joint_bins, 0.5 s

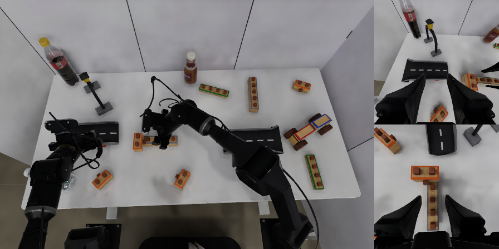R joints 44 129 -112 21 58 -54, 335 121 63, 1 49 -87, 100 -2 0, 54. L joints 5 57 -44 1 34 -3, 296 330 177, 71 5 -70, 8 -100 0, 47. Camera 2 13 852, 43 -1 -90, -2 -100 0

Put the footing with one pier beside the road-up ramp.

128 133 136 139 112 119 136 127 128 127 130 130 126 122
